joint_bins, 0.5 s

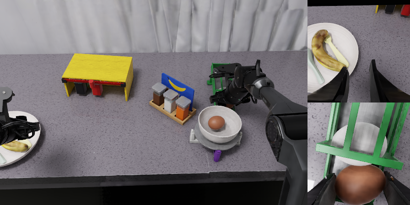R joints 4 108 -86 1 47 -7, 469 -257 38, 43 2 -90, 18 -98 6, 54. L joints 23 44 -51 -15 55 19, 231 338 185, 74 11 -66, 14 -99 0, 30. Camera -251 0 726, 72 0 -69, 0 -100 0

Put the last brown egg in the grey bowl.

131 97 126 128 151 130 127 128 128 128 128 128 128 78
